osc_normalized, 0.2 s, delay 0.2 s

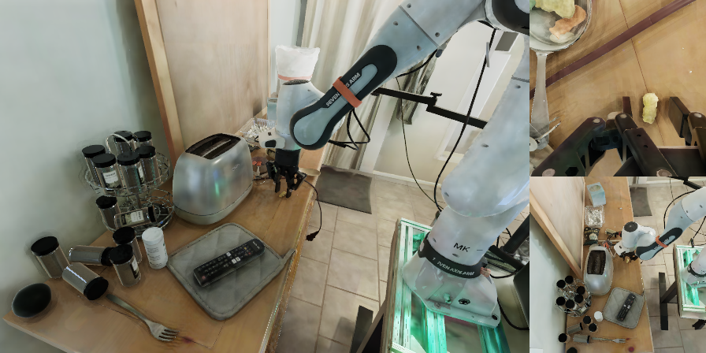R 467 -31 301, 0 0 -100, -98 19 0, 40. Camera 236 610 795, 36 -76 -54, -89 -45 5

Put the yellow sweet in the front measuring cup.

[0.000, 0.000, 0.000, 0.000, 0.000, 0.000, 1.00]
